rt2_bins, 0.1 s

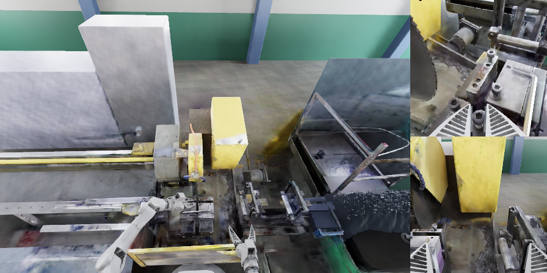R 334 -260 534, 92 0 -38, 0 -100 -1, 119. L 565 23 386, 33 -70 -64, -90 -43 0, 16. Camera -42 -15 1678, 70 -4 -71, -4 -100 2

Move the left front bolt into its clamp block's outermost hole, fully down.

0 128 128 128 128 128 128 2 128 128 128 128 128 143 233
